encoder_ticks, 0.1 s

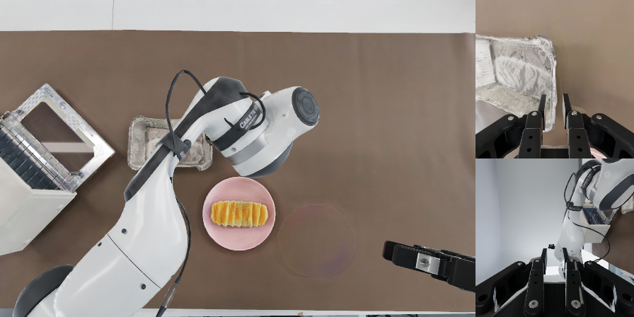R joints 15 -46 -12 -143 80 113 -6, 382 -185 520, 24 97 -9, -2 -9 -100, 26. L joints -37 50 -13 -57 31 85 -50, 587 57 80, -3 50 -87, 4 -86 -50, 22. Camera 451 -3 874, 11 1 -99, 0 -100 0
2219,1524,1915,423,2953,3337,1976,26,1624,2618,1905,1396,2395,3014,1484,22

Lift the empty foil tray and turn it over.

2219,1524,1915,423,2953,3337,1976,26,1652,2586,1907,1279,2396,3101,1463,22
